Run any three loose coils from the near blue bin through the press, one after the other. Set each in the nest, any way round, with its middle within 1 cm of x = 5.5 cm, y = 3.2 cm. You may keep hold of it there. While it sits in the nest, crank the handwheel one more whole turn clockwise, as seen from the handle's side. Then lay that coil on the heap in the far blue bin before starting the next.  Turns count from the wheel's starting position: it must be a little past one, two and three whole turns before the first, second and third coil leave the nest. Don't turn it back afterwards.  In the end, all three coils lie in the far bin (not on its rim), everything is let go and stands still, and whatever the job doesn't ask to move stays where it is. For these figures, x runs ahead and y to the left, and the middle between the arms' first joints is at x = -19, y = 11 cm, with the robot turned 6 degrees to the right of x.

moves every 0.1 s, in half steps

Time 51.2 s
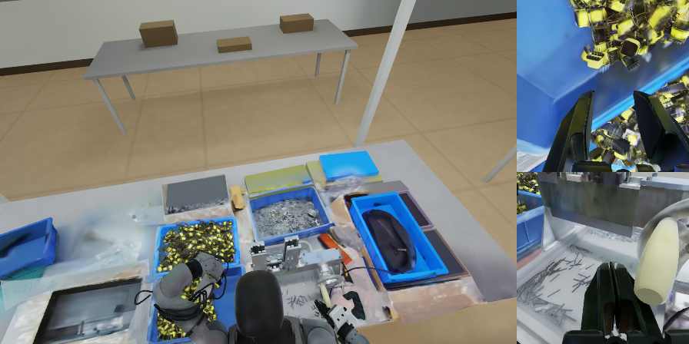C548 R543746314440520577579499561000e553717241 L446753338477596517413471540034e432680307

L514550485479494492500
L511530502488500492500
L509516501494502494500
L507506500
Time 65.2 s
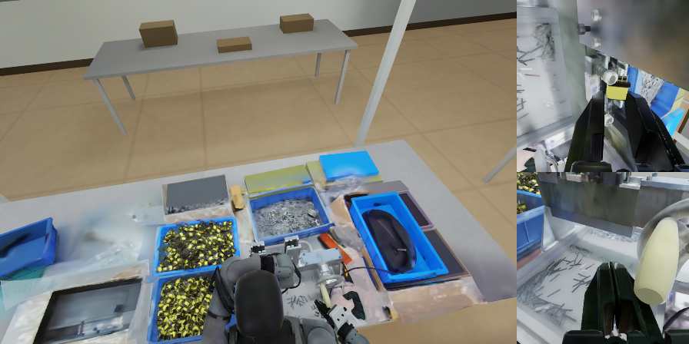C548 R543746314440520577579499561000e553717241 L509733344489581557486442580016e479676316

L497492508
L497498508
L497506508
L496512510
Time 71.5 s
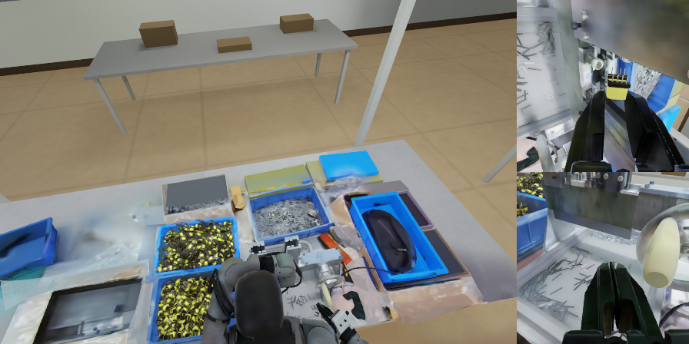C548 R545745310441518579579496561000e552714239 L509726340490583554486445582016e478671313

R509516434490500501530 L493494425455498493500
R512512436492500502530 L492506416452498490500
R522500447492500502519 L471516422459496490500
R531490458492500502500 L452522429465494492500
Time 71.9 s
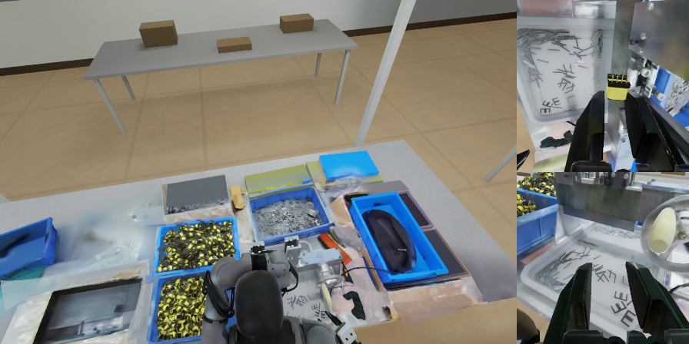C548 R547744301441518579579496561029e550711237 L506726327495595531482469593016e472669312

R528488471492500502500 L419524448475488494500
R524492477492500502500 L393526460483482496500
R513500483492500502500 L375524473490478496500
R507508485490500501500 L371524479492476497500
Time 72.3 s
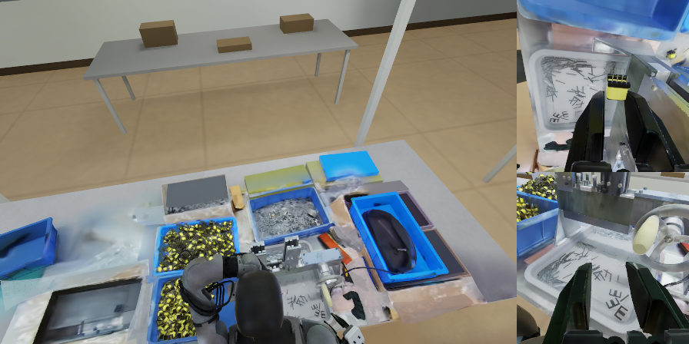C548 R551740300440517578579496561029e551708237 L488729321498598521469479593016e452668311

R504512486490500501500 L368520499499468497500
R502514485490500501500 L366516517508462498500
R501514487490500501500 L381516550509468501500
R501514487490500501500e507486500 L397516572506478502500
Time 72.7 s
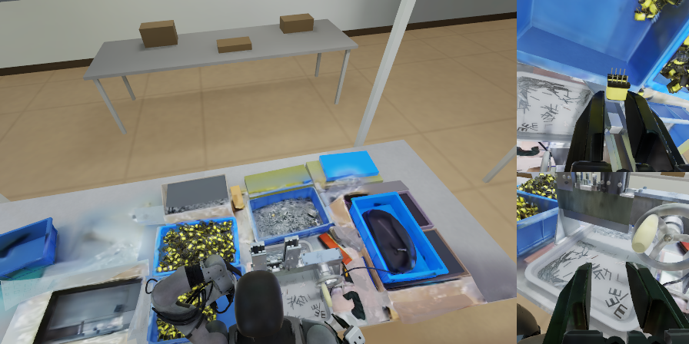C548 R551741299440518578579497561029e551708237 L466732325497598522448480583016e433676304

R499512490492500502500e509486501 L428514613502498504500
R500508493 L446508641503510507500
R499504497 L454502662506516509500
L451500670505516508500
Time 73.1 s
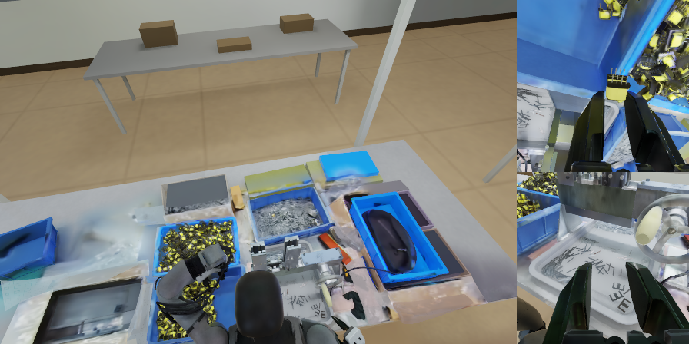C548 R551742298440520578579499561029e552706237 L460735346499598519451483586016e434681310

L448514659502518511500
L435532629499512513500
L441546586497502508500
L457538568
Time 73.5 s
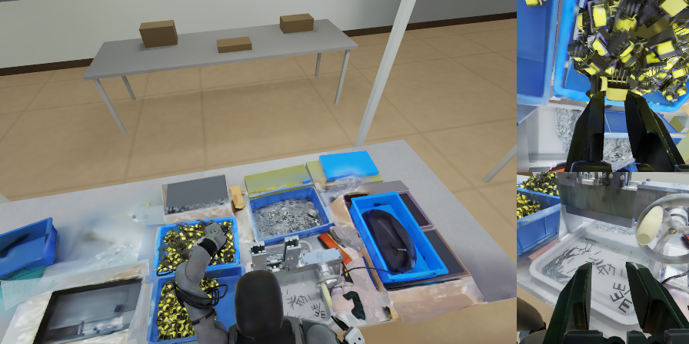C548 R551742298440520578579499561029e552706237 L453741367497598518459483589016e446679317

L470530543
L480524528
L486516515
L487514509e511500505
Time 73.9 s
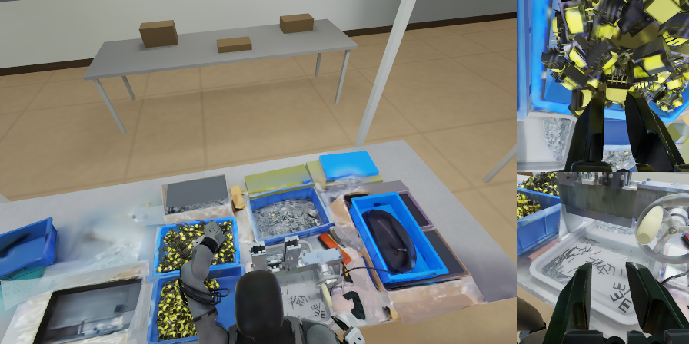C548 R551742298440520578579499561029e552706237 L451746371497598519459482589016e448684320

Re508492503 L491506506e512496503
Re508492503 L489506502
L488504500499498502514
L488502500499498502512
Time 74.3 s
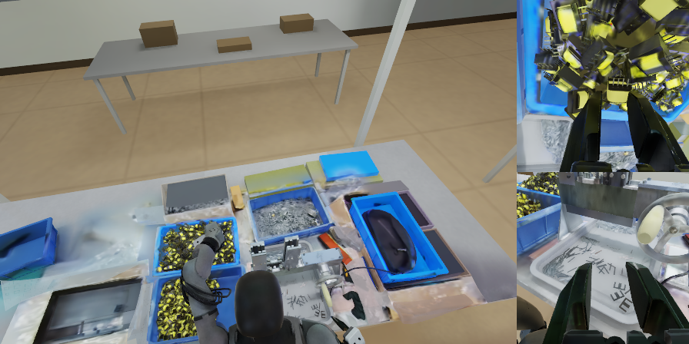C548 R551742298440520577579499562029e553705237 L451747371497598519459481589023e449683320

L488500500501498503507
L490498501
L492498502
L496498502
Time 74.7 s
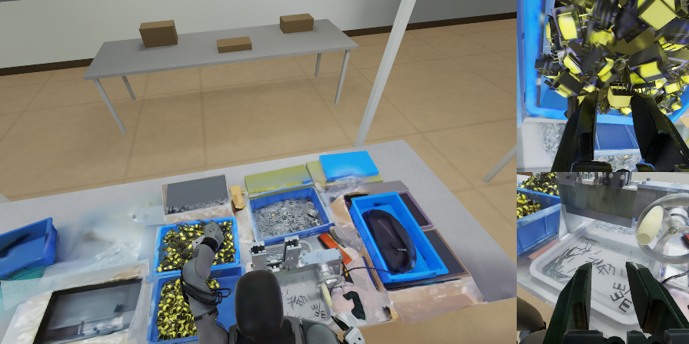C548 R551742298440520578579499561029e553705237 L450747371496598519459481589027e449683320

L498496503
hold
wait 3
L501490498
L500482496
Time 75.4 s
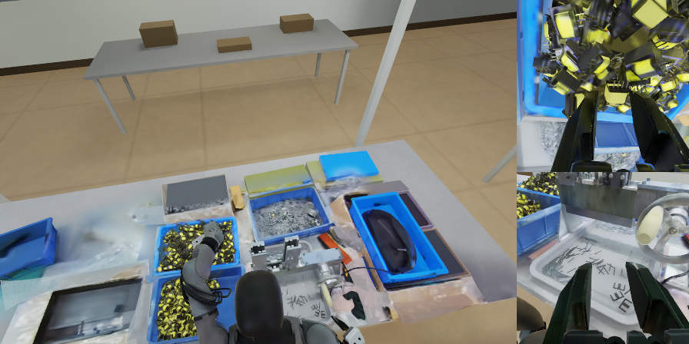C548 R551742298440520577579499561029e553705237 L450745372496598520459480589027e449682320

L502464489
L499454483
L496454476498490496533
L492462469498480496533
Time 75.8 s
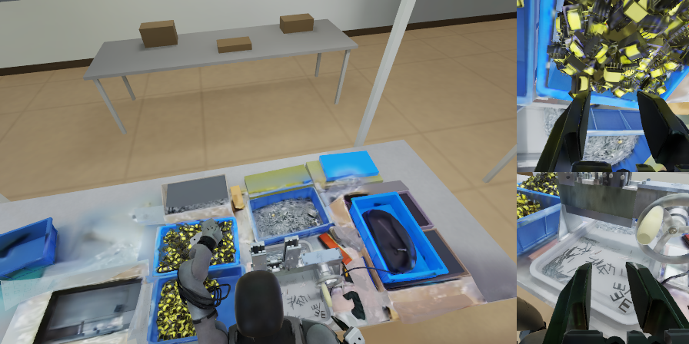C548 R551742298440520577579499561029e553705237 L450736369496598521456479587048e448677316

L485474457500464493519
L481484448502452489500
L480492442501444487500
L487492442500446486500
